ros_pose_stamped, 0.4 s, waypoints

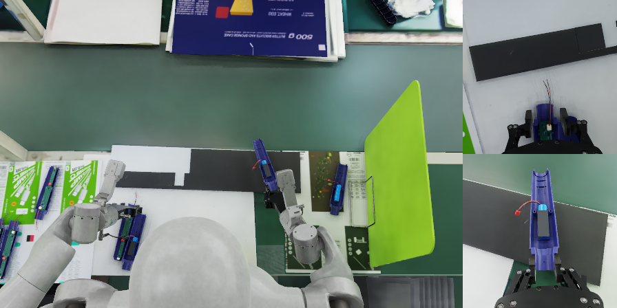R 341 -172 59, 72 22 -66, 30 -95 1, 24. L 292 255 42, 35 -17 -92, -17 -98 11, 39. Camera 24 -31 1277, 33 -1 -94, -1 -100 1
right_pose: {position: {x: 0.3412, y: -0.1717, z: 0.0590}, orientation: {x: -0.899, y: -0.138, z: -0.411, w: 0.060}}
right_gripper: {position: 0.0238}
left_pose: {position: {x: 0.2924, y: 0.2554, z: 0.0416}, orientation: {x: 0.977, y: -0.076, z: 0.184, w: 0.073}}
left_gripper: {position: 0.0387}

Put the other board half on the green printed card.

right_pose: {position: {x: 0.3028, y: -0.2747, z: 0.0524}, orientation: {x: -0.906, y: 0.077, z: -0.415, w: -0.034}}
right_gripper: {position: 0.0000}
left_pose: {position: {x: 0.2959, y: 0.2544, z: 0.0256}, orientation: {x: 0.977, y: -0.077, z: 0.183, w: 0.071}}
left_gripper: {position: 0.0393}
